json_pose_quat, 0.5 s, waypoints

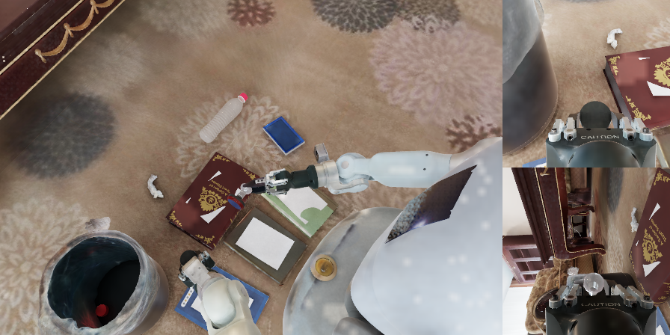R 423 -68 201, 69 72 -6, -8 0 -100, 33. L 458 166 68, 62 -14 -77, -15 -99 6, 52. Camera 183 233 1100, 27 -36 -90, -80 -60 0
{"right": {"position": [0.423, -0.068, 0.201], "rotation": [0.644, -0.666, 0.291, -0.239], "gripper": 0.033}, "left": {"position": [0.458, 0.166, 0.068], "rotation": [0.052, 0.940, -0.061, 0.333], "gripper": 0.052}}

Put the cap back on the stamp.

{"right": {"position": [0.422, -0.068, 0.201], "rotation": [0.644, -0.665, 0.292, -0.239], "gripper": 0.020}, "left": {"position": [0.440, 0.132, 0.118], "rotation": [0.215, 0.920, 0.024, 0.326], "gripper": 0.041}}
